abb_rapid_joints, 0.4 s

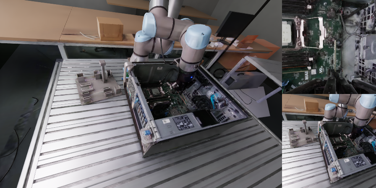R joints 75 -94 129 -122 -75 -15, 415 102 100, 0 28 -96, 0 96 28, 2. Camera 722 -295 496, -60 32 -73, 29 94 18
MoveAbsJ [75.2,-94.1,129.3,-122.3,-74.6,-14.9], vmax, fine, tool0;
g_MoveTo 1.7;

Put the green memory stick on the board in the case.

MoveAbsJ [74.5,-88.9,132.8,-130.7,-74.7,-15.6], vmax, fine, tool0;
g_MoveTo 0.2;
